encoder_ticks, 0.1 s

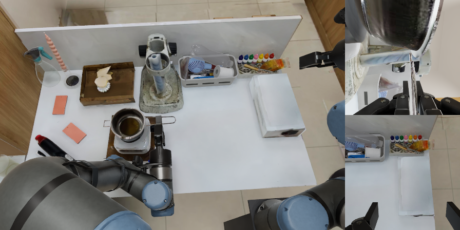R joints -72 -54 -113 -78 83 16, 369 -363 401, 45 1 -89, -1 -100 -2, 87. L joints -124 -98 -153 -103 -124 91, 355 83 139, 100 0 10, -10 4 99, 10. Camera -31 48 954, 44 -2 -90, -6 -100 -1
1224,1435,764,1166,2992,2227,87,634,934,310,880,633,3082,10

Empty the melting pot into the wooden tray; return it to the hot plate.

1224,1435,764,1166,2992,2227,87,636,924,307,891,635,3080,0
